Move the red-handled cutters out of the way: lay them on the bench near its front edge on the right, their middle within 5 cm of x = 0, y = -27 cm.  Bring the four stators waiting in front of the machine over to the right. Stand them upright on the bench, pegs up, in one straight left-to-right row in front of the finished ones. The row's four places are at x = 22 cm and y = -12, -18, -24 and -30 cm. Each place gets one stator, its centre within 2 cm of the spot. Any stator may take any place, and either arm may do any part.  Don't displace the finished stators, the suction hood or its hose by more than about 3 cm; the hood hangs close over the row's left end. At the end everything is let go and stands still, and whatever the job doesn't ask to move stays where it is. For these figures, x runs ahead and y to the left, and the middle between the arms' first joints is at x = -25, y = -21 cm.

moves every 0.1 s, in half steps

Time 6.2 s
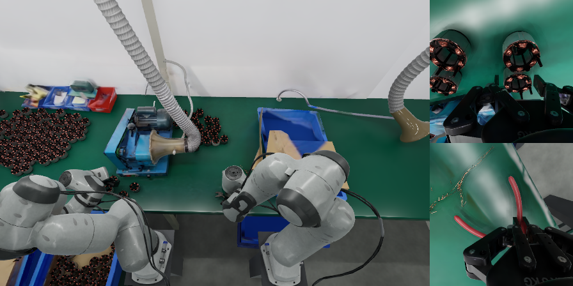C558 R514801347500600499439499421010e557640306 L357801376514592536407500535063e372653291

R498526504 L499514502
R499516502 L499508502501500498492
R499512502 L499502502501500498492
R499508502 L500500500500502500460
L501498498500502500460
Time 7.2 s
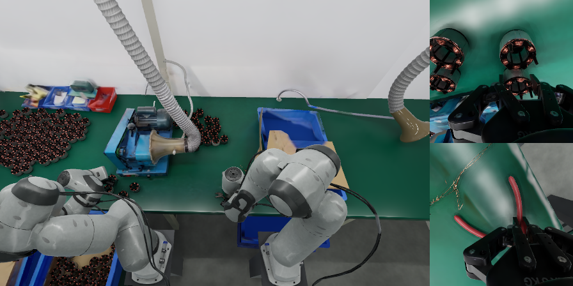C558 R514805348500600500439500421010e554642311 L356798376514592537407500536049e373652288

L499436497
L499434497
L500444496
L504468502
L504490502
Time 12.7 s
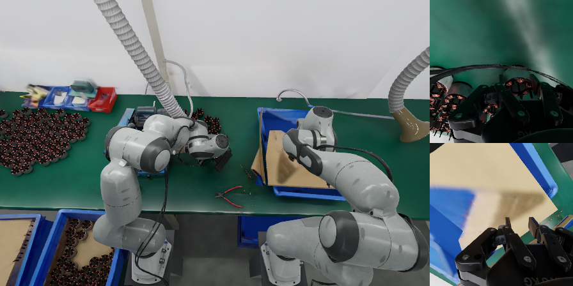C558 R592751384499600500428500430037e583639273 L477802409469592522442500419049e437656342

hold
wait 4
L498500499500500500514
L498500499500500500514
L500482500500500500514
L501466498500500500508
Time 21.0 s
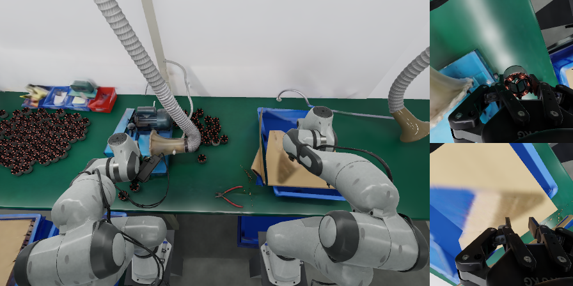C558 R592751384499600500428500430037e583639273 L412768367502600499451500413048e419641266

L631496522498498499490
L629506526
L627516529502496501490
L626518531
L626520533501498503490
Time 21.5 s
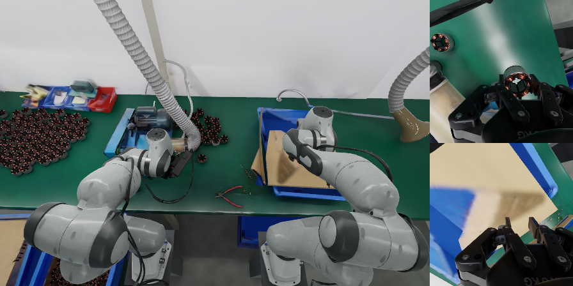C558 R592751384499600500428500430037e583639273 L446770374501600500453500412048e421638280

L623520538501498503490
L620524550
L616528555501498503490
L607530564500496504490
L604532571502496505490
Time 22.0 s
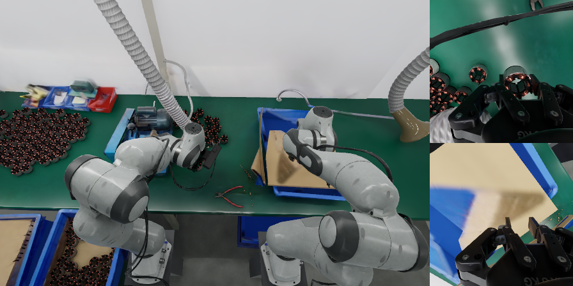C558 R592751384499600500428500430037e583639273 L476778387498600501455500411048e430639307

L595534581503498508490
L587536584506498511490
L567540575504498511490
L547542565503498508490
L508552545
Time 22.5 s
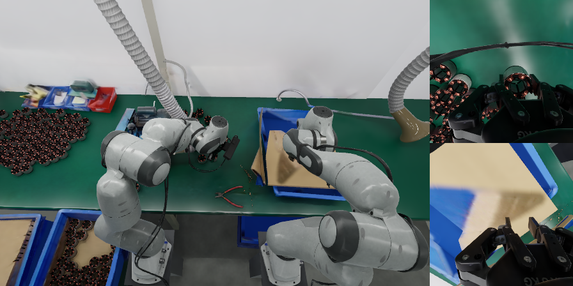C558 R592751384499600500428500430037e583639273 L494789405492600504456500410048e439650332

L490558531
L485552513
L491542509
L498528505
L498522504
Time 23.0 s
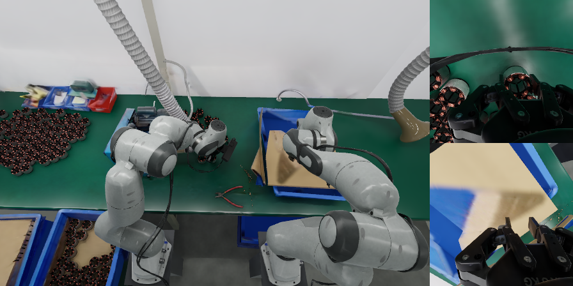C558 R592751384499600500428500430037e583639273 L492800408491600504457500410048e442656340

L498516504
L499512502
L501506503
hold
hold
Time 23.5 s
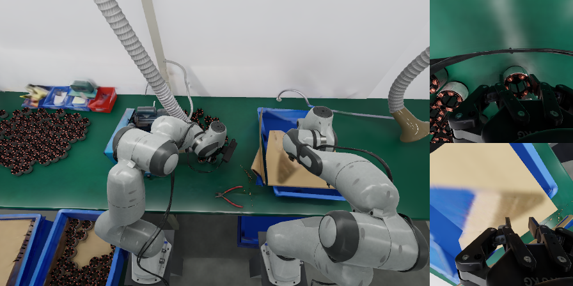C558 R592751384499600500428500430037e583639273 L492803408491600504457500410048e443657341

hold
hold
hold
L498500499501500503515
L500498500501500503515
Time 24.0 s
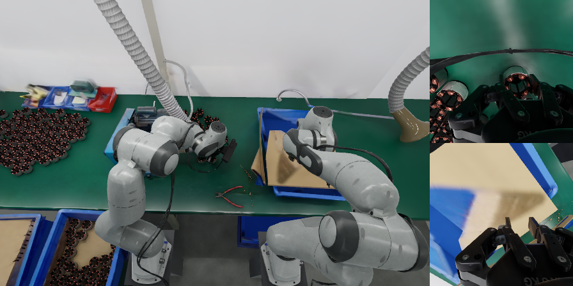C558 R592751384499600500428500430037e583639273 L492803408491599505456500410051e443657340

L500482500500500500515
L498464499500500500508
L499434497
L502414495
L495410478498498499500
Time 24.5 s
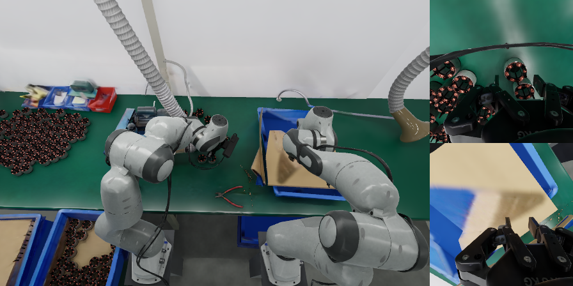C558 R592751384499600500428500430037e583639273 L492787409490599505457501410062e440650332

L480420462496496498500
L461434432497492497500
L449436415497490497500
L429438406497488497500
L422440412498488495500
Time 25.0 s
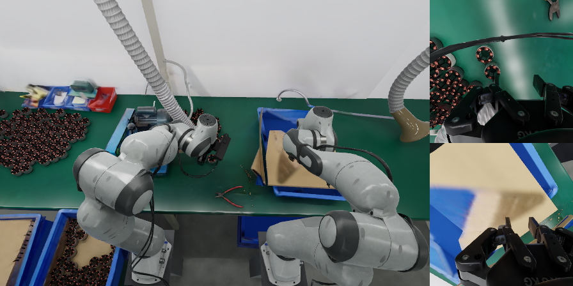C558 R592751384499600500428500430037e583639273 L480769391492600503465500406062e431639306

L408448423500490496500
L402456427500490496500
L389466439497494497500
L385470448497498497500
L380482461497498497500
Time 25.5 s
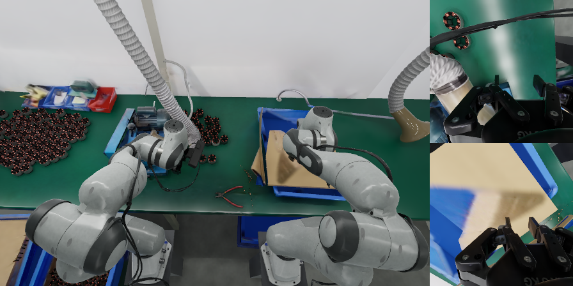C558 R592751384499600500428500430037e583639273 L452758375495600501471500404062e419639275

L379488467500498496500
L372494477
L370496482499500497500
L371506483
L371512483498498499500
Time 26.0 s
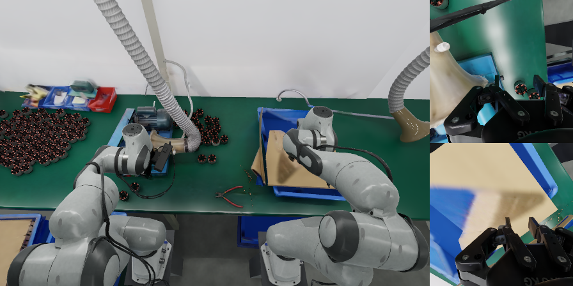C558 R592751384499600500428500430037e583639273 L419757369498600500473500404062e416644260

L378532479500494500500
L380546478502492501500
L390570476500490500500
L398580478501486498500
L405584481501486498500
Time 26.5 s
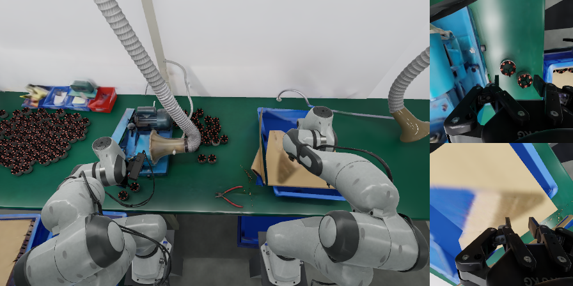C558 R592751384499600500428500430037e583639273 L390772363499600500484500401062e418641268

L406584479501488498500
L427568471499492497500
L448552465500494500500
L476528467
L488520468
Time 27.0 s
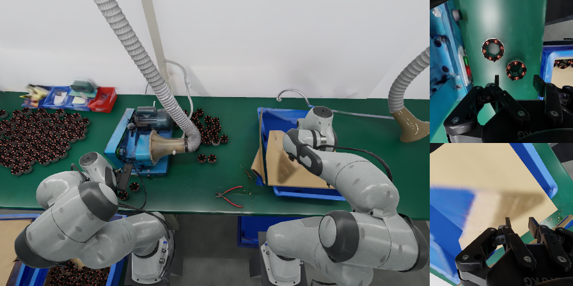C558 R592751384499600500428500430037e583639273 L376786355500600500490500400062e414638283

L497510483
L498502495
hold
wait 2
L500514500
L502528501
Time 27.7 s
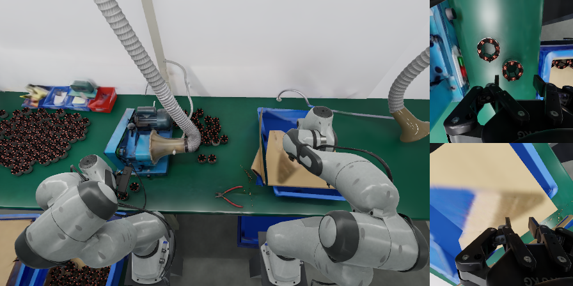C558 R592751384499600500428500430037e583639273 L375788354499600500490500401062e413638285

L501550503
L501560503
L499552502
L497540503
L498526504
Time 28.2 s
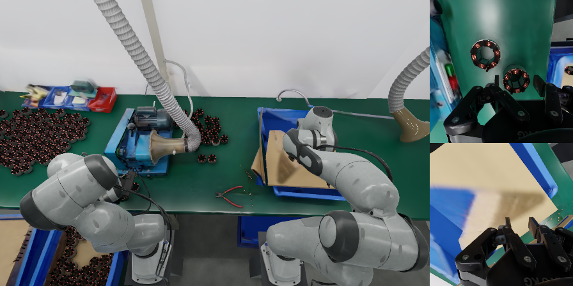C558 R592751384499600500428500430037e583639273 L376799354500600500490500401062e408639304

L497524501
L498518499
L498514499
L497506501500500500493
L499502502500500500493
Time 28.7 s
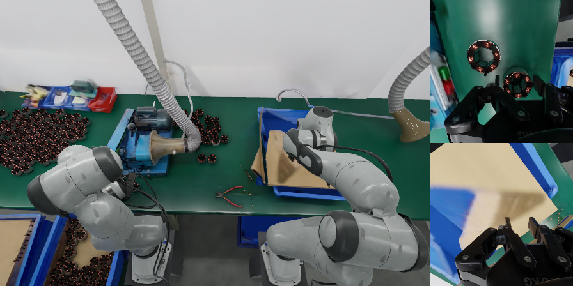C558 R592751384499600500428500430037e583639273 L376803354500600500490500401058e409640311

L497500501500500500460
L499500497498500499460
L499498497498500499460
L498498499500500500460
L498484499500500500460
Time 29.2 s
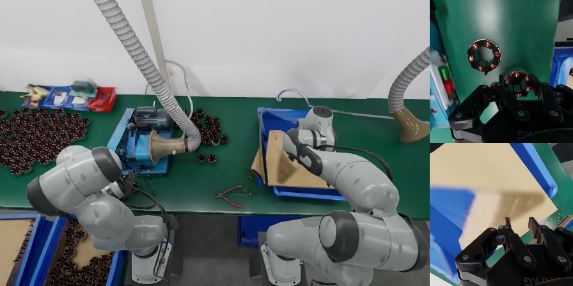C558 R592751384499600500428500430037e583639273 L376802354500600500490500401049e409640308

L500472500500500500460
L499448497
L497436497
L499436497
L501446498
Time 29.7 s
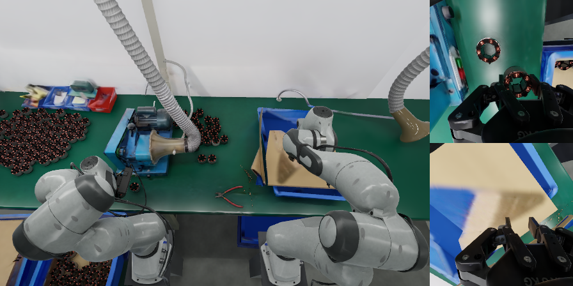C558 R592751384499600500428500430037e583639273 L375789354500600500490500401049e411638287

L503474499
L500492500
hold
hold
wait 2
L505486509
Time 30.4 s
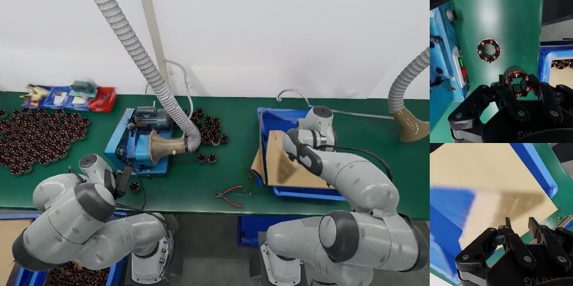C558 R592751384499600500428500430037e583639273 L376786354500600500490500401049e413638280

L513472515
L533444528
L549426538500502496490
L569412547
L581410550
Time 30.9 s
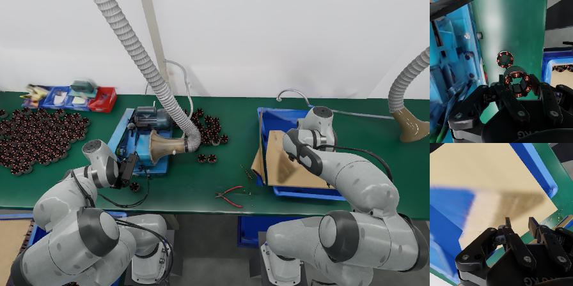C558 R592751384499600500428500430037e583639273 L387770364501600500488501401049e416641268

L600420546498502499490
L609432541
L618450531
L623460525
L631480516
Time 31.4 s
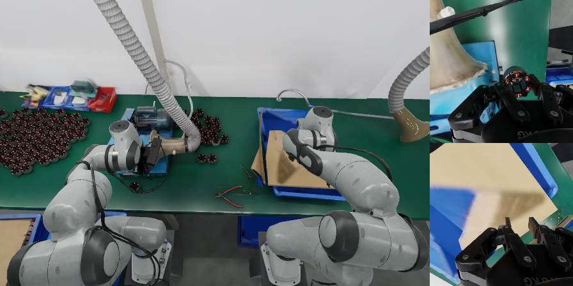C558 R592751384499600500428500430037e583639273 L416756373501600500487500401049e416643263

L634492510
L633510503
L631518502
L629528502
L630530504500498500490
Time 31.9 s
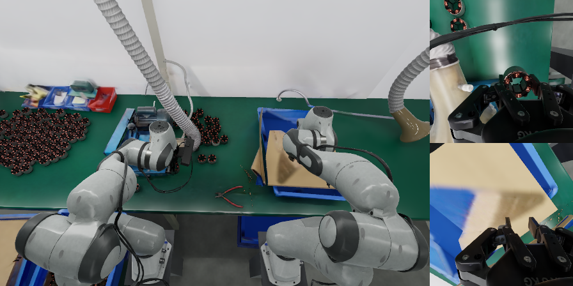C558 R592751384499600500428500430037e583639273 L451759374501600500488500401049e417640273

L628536514
L625538524
L618544540
L614546550500498500490
L604550565
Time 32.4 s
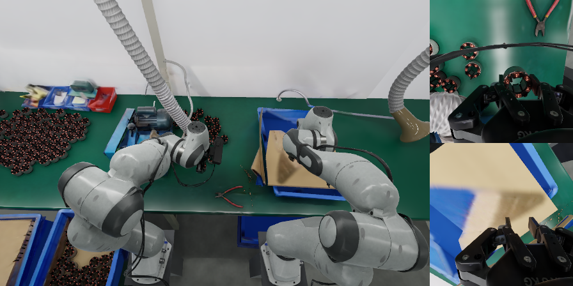C558 R592751384499600500428500430037e583639273 L483771382501600500488500401049e429639300

L598550573
L592552583
L589552584501498503490
L580550576
L565548569
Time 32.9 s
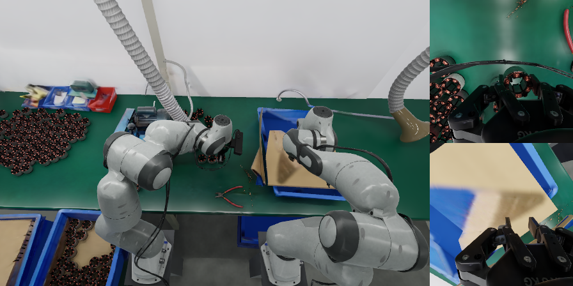C558 R592751384499600500428500430037e583639273 L506785401501600500489500401049e442650330

L528554550
L502560538
L489556519
L492544512
L496528505
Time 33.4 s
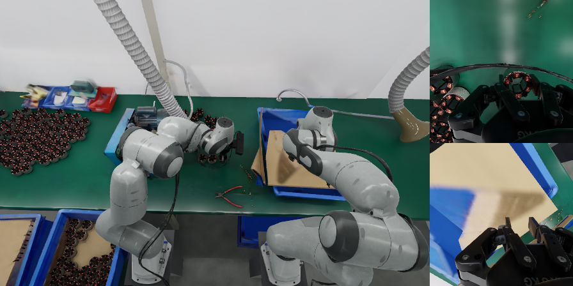C558 R592751384499600500428500430037e583639273 L507799407500600500489500401049e447659341

L496522505
L498516504
L498514504
L498506504
L498500504
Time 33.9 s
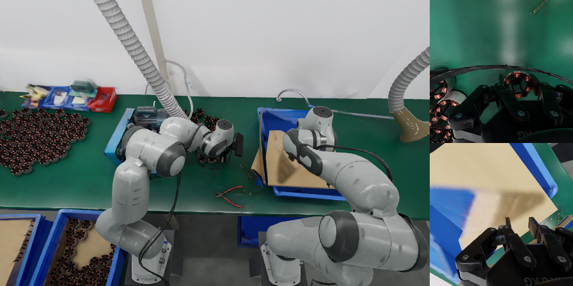C558 R592751384499600500428500430037e583639273 L507803407500600500489500401049e448661343

L498498504
L498498504
hold
hold
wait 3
L498498499500500500514
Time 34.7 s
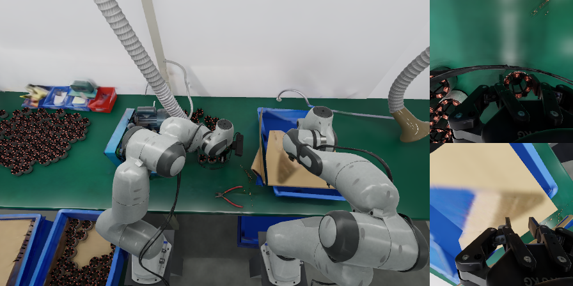C558 R592751384499600500428500430037e583639273 L507803408500600500489500401049e448660342

L498498499500500500514
L500482500500500500514
L498468499500500500508
L500442500
L500428500
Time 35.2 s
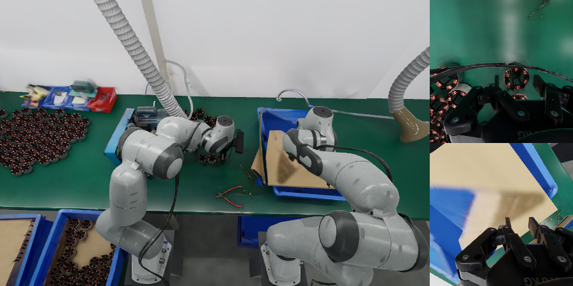C558 R592751384499600500428500430037e583639273 L507794409500600501490501401063e446656338

L483436490496508498500
L465454480496516498500
L435478459497526497500
L418484448500534496500
L403484434500538496500
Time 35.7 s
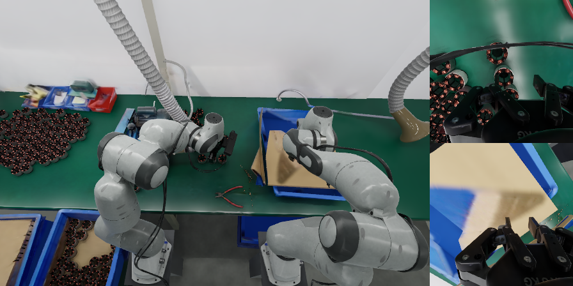C558 R592751384499600500428500430037e583639273 L492784401500600500468500405063e437647326

L397482431500542496500
L396482433498542495500
L396484435498542495500
L393486440499542497500
L391488444499542497500
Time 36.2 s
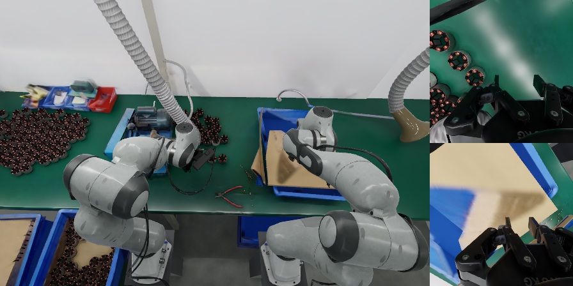C558 R592751384499600500428500430037e583639273 L465780384502600498433500426063e428638304

L388492451497542497500
L385494454495542496500
L383496458497544497500
L383496458497544497500
L380498461498544499500
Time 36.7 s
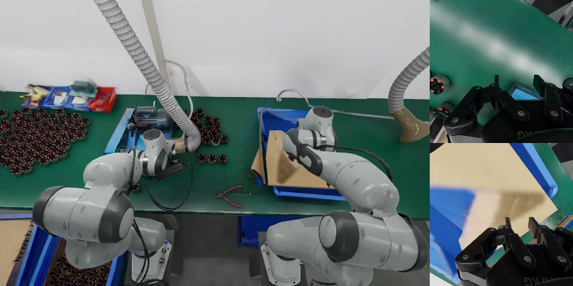C558 R592751384499600500428500430037e583639273 L434778373502600494409500459063e421637287

L381498463500544500500
L379506471500544500500
L377514475500544500500
L379524491504542500500
L385532501509540500500
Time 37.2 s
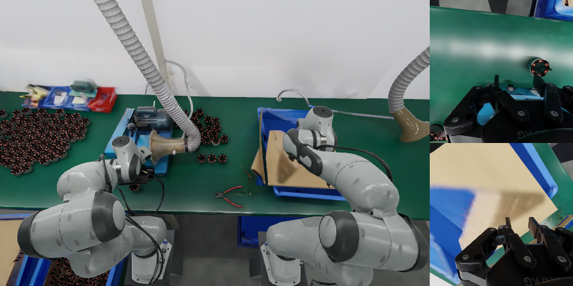C558 R592751384499600500428500430037e583639273 L403781367500600496400500498063e416638282

L409534498509530500500
L426530495506520501500
L453520496504510500500
L466516493
L486508498
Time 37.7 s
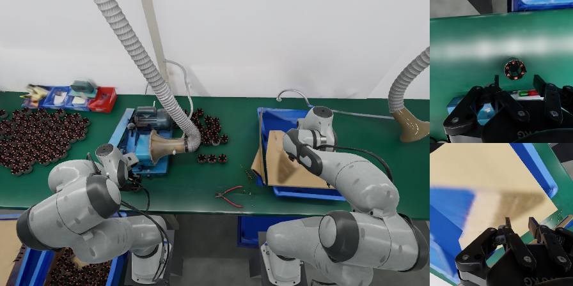C558 R592751384499600500428500430037e583639273 L389786366500600500401500510063e413637289

L494502499
hold
hold
L498514499
L496528498
L496550500
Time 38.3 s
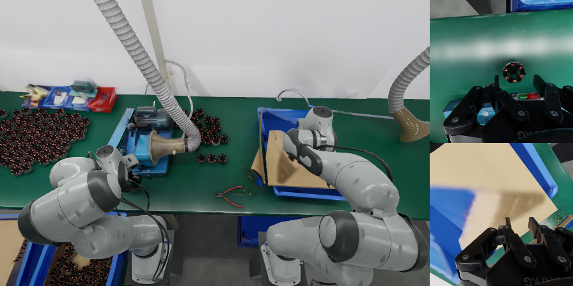C558 R592751384499600500428500430037e583639273 L388790365500600500401500510063e413638294

L497558501
L499552502
L498540504
L498526504
L497522501
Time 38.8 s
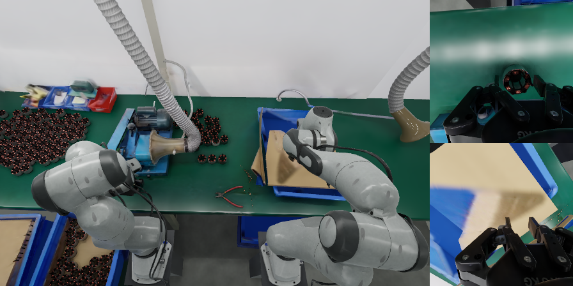C558 R592751384499600500428500430037e583639273 L388801365500600500401500511063e412640311

L497518501
L499514502
L499508502500500500493
L499502502500500500493
L498498499502500501460
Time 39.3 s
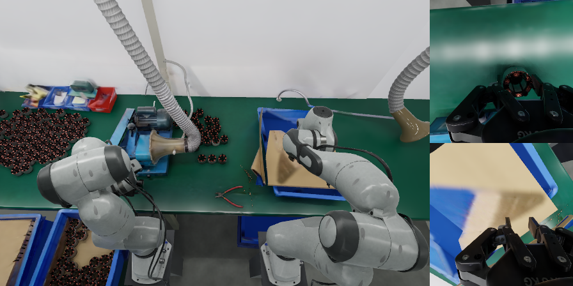C558 R592751384499600500428500430037e583639273 L388803366500600500401500511054e413641315

L498498499500500500460
L499498497500500500460
L500498500500500500460
L499484502500498500460
L499472502500498500460
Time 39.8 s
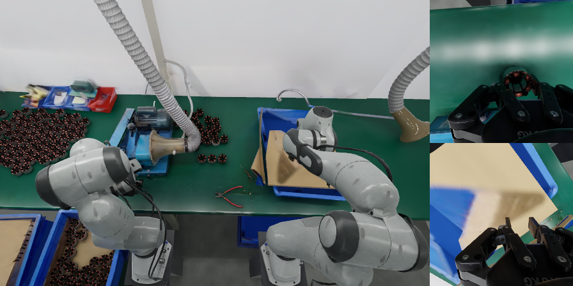C558 R592751384499600500428500430037e583639273 L388801366500600500401500510048e412640312

L500448500
L499434497
L499434497
L499444497
L503474499
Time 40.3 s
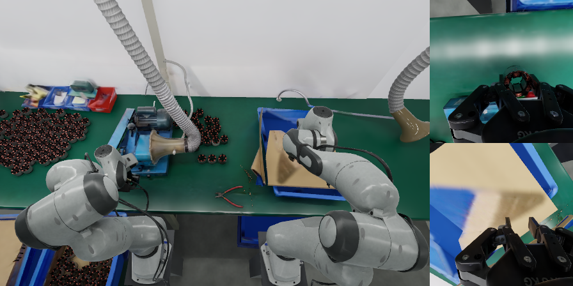C558 R592751384499600500428500430037e583639273 L388787366500600500400500510048e412638290

L500492500
hold
hold
hold
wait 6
L515492500497504501490
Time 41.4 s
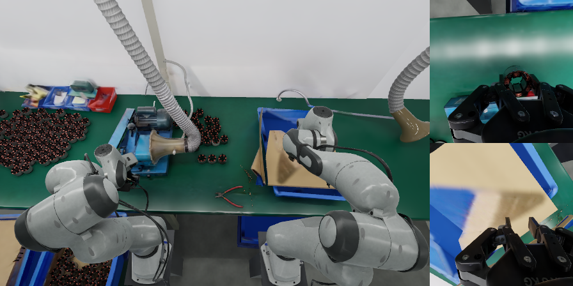C558 R592751384499600500428500430037e583639273 L388786366500600500401500510048e412638288

L530486502496508500490
L557468504491512500490
L574458505488514501490
L601450509490520502490
L615452513496522500490
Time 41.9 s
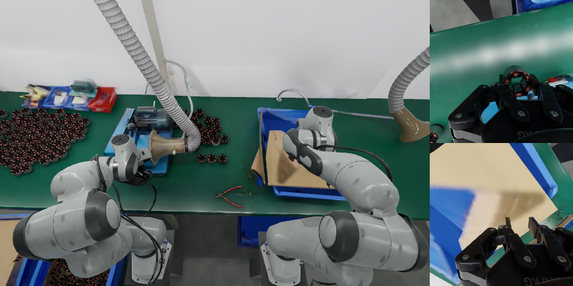C558 R592751384499600500428500430037e583639273 L406778368497600493403499526048e414638281

L623458510499522497490
L621462509499524497490
L622468512498524499490
L624474512497522501490
L626482518496522500490
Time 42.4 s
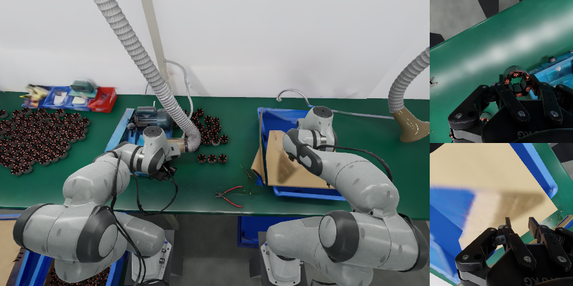C558 R592751384499600500428500430037e583639273 L438769371495600494412499547048e414638280

L624490521496524500490
L623496529496524500490
L622500531498524499490
L619508539501524498490
L616514544502524496490
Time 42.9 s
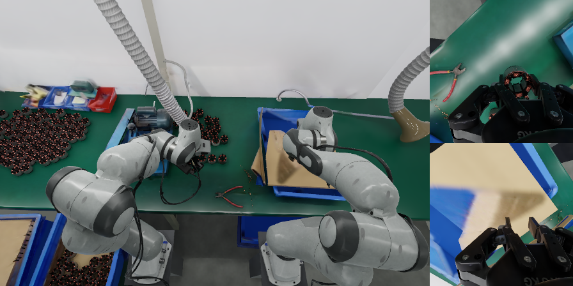C558 R592751384499600500428500430037e583639273 L470770380494600495425499567048e424638298

L614522550502522496490
L614524554502522496490
L612526553502524496490
L609528554502524496490
L609526556502524496490
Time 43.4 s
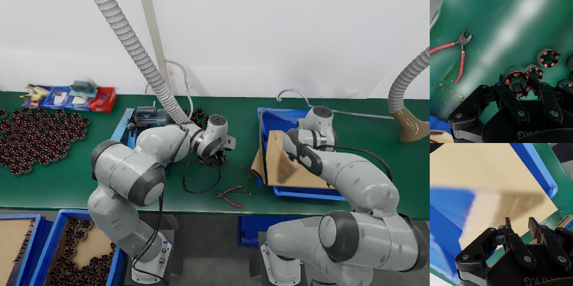C558 R592751384499600500428500430037e583639273 L499777393497600498442500582048e440644318

L609526556502524496490
L603524553502522496490
L594524549502522496490
L563536540501516498490
L539548531500510500490
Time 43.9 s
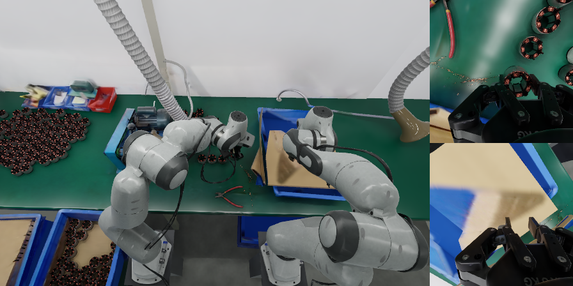C558 R592751384499600500428500430037e583639273 L522786405500600500458500591048e452656333

L509560519
L497560516
L490548508
L495536506
L499522502
